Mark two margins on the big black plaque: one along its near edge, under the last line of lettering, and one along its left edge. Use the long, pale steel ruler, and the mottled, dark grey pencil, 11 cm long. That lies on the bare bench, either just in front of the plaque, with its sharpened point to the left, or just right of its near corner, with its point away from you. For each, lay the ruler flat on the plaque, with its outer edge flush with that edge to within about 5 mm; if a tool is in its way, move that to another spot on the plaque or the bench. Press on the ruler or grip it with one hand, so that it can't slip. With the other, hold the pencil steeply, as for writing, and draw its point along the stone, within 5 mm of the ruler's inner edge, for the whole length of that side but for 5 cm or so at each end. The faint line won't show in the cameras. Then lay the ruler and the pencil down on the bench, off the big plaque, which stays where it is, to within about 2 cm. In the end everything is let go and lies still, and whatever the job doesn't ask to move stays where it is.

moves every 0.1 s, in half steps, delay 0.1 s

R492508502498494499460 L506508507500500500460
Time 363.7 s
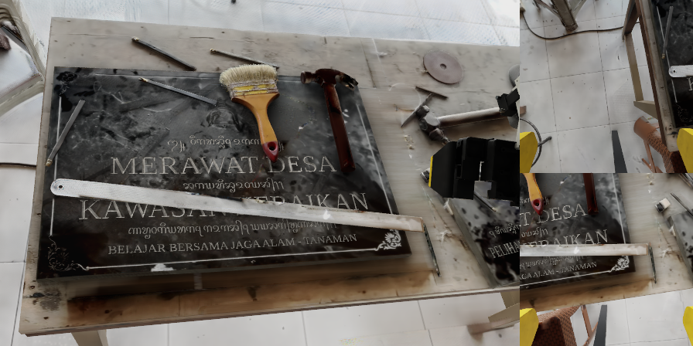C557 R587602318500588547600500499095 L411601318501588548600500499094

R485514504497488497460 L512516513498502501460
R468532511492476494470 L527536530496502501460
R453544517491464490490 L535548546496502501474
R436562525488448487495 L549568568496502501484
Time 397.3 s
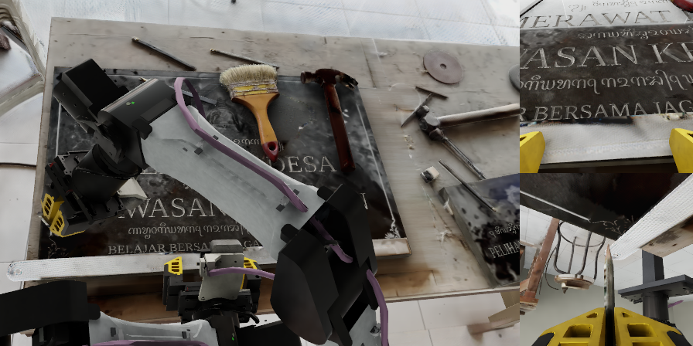C557 R461651312447579469560509421006 L515668311491543590599500510084

R486474495500498508496 L499504498
R489476499502500508496 L499504498
R494484502 L499504498
R501490502 L499504498
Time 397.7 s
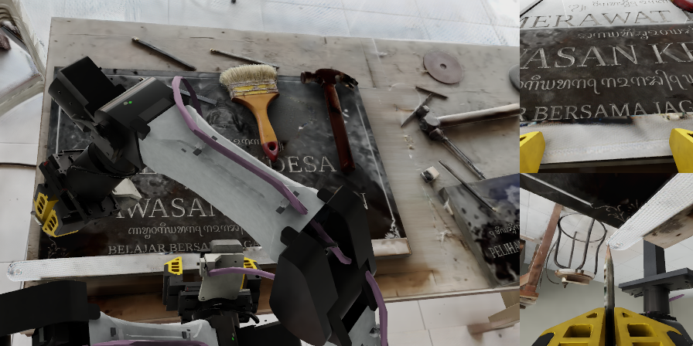C557 R459649311445577468560511421006 L515668311491543590599500510084

R502492499 L499504498
R504492499 L499504498
R504492499 L499504498
R504494499 L501504498
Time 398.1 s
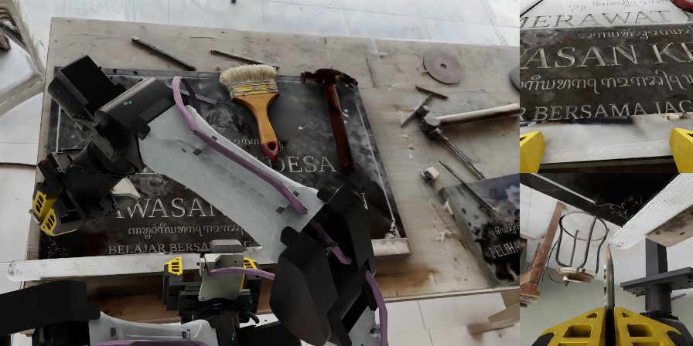C557 R459649311444577468560511421006 L515668311491543590599500510084

R504494499 L499504498
R504494499 L499504498
R502496501 L499504498
L501504498
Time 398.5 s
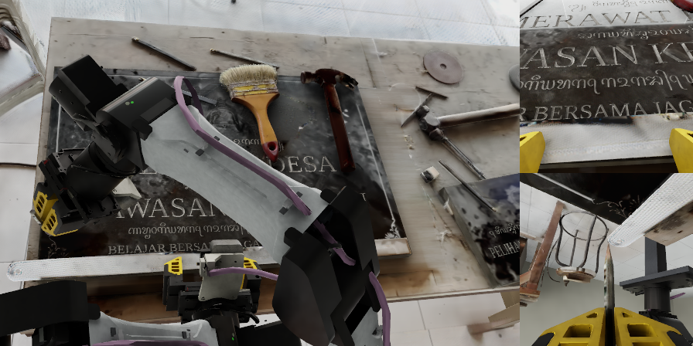C557 R459647311444577469560512421006 L515668311491543590599500510084

L499504498
L499504498
R500504500498500494496 L495524491490502503500
R501506498495500491496 L490544486483504507500
R503514495491500484496 L484564479476504511500
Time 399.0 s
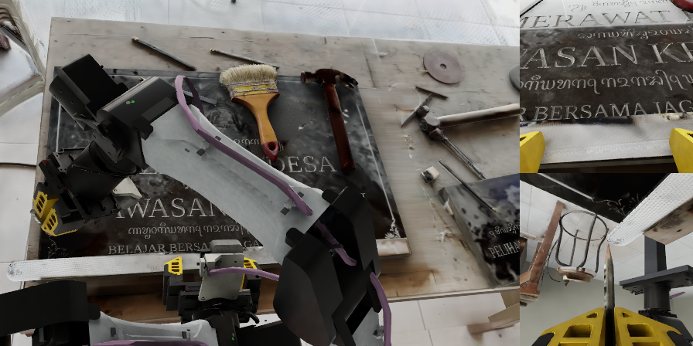C557 R459646311444577469560512421006 L515668311491543590599500510084

R504532491489500476496 L479578475470506512500
R506554490487500475496 L478582473468506513500
R510570485486500473496 L475592469465506516500
R513568486487500475496 L472602464461506517500
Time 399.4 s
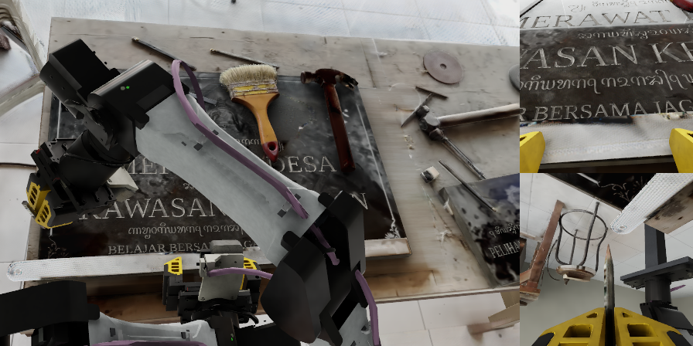C557 R459645310447578466561507421006 L515668311491543590600500510084

R510556491490500478496 L469608461457506518500
R505550495493500481496 L466614459456506520500
R507548494493500483496 L468614459455506518500
R507552494494500485496 L468614459455506518500
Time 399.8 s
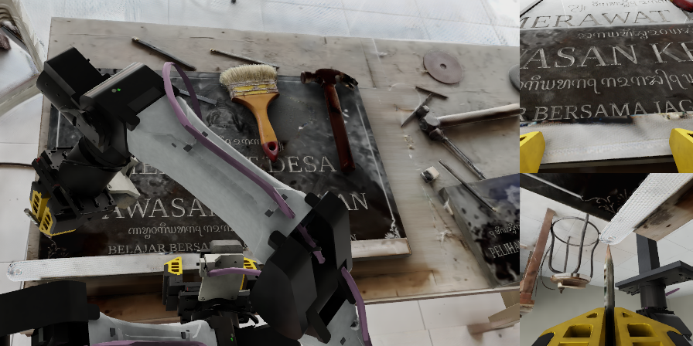C557 R459647310451579465561503421006 L515668311491543590600500510084

R505556495494500487496 L468614459455506518500
R505560495496500486496 L468614459455506518500
R505564495494500487496 L468614459455506518500
R503558495497500488496 L468614459455506518500
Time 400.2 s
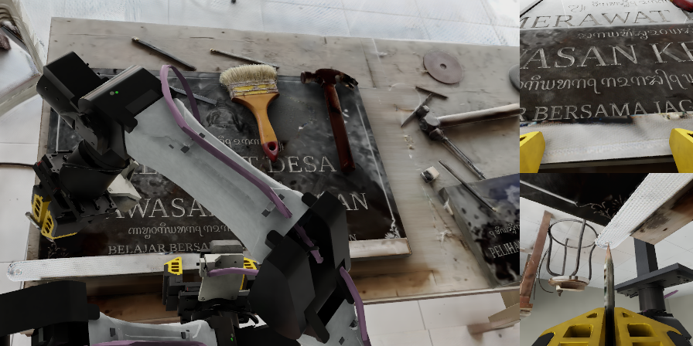C557 R460649309452580463561500421006 L515668311491543590600500510084

R501548498497500490496 L468614459455506518500
R501542498497500490496 L468614459455506518500
R501538498497500490496 L468614459455506518500
R501538498497500490496 L468614459455506518500
